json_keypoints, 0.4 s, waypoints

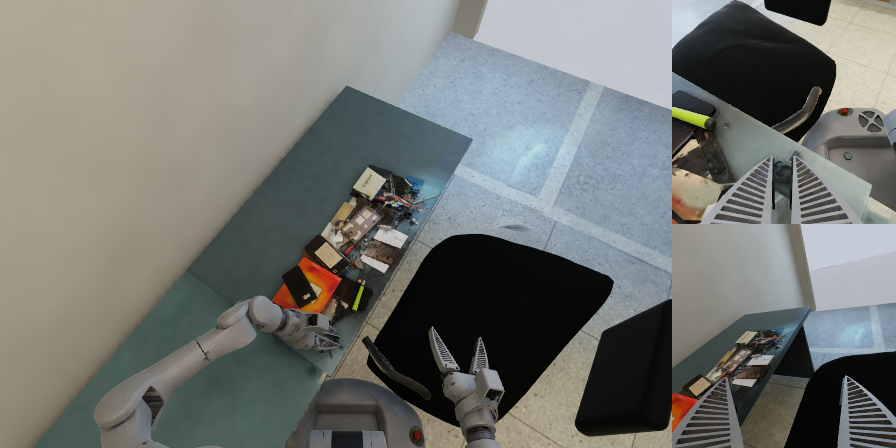R 344 -274 229, 92 -1 -38, -12 -95 -27, 119. L 385 35 22, -1 -59 -81, -100 0 1, 18. Camera 73 11 1279, 50 2 -87, 1 -100 -1
{"right": {"points": [233.3, -273.0, 275.5, 352.4, -207.5, 248.2, 335.8, -340.0, 210.4]}, "left": {"points": [385.8, 106.3, 118.5, 366.0, 35.3, 22.0, 404.1, 35.2, 21.7]}}

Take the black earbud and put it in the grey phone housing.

{"right": {"points": [259.5, -230.9, 212.8, 361.0, -167.0, 186.1, 376.2, -216.4, 177.3]}, "left": {"points": [412.4, 89.8, 164.9, 395.3, 5.2, 79.8, 426.5, 12.2, 72.9]}}
